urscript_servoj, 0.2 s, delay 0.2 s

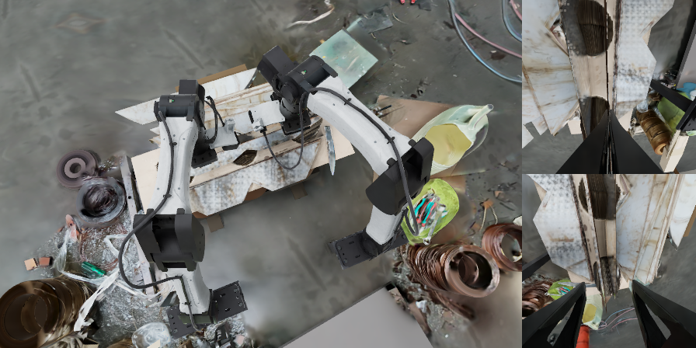R joints 19 111 106 -77 4 -69, 379 -129 172, 17 -1 -99, 99 -3 17, 62. L joints -20 123 115 -87 0 68, 369 112 130, -8 2 -100, -100 -3 8, 2. Camera 81 58 892, 25 -9 -96, -36 -93 0
servoj([0.3343, 1.9315, 1.8557, -1.3464, 0.0689, -1.2054]) # right
rq_move(93) # right
servoj([-0.3529, 2.1387, 2.0112, -1.5210, 0.0067, 1.1896]) # left
rq_move(250) # left

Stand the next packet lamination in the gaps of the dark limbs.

servoj([0.2984, 2.1520, 2.1059, -1.5346, -0.0020, -1.2921]) # right
rq_move(155) # right
servoj([-0.3406, 2.1655, 2.0838, -1.5099, -0.0088, 1.2200]) # left
rq_move(255) # left
